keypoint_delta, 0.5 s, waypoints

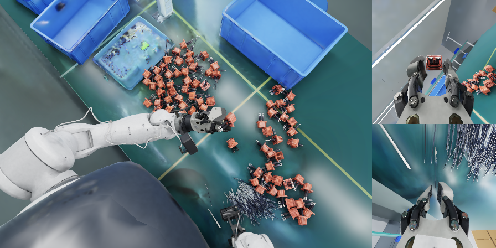R 201 1011 -188, 0 100 0, 96 0 28, 12. L 126 734 199, 84 -53 -11, 42 77 -47, 42. Camera 1034, 0 97 25, 100 0 0

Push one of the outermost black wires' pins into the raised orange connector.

R501514500504500505496499502 L500499500482468519518533479
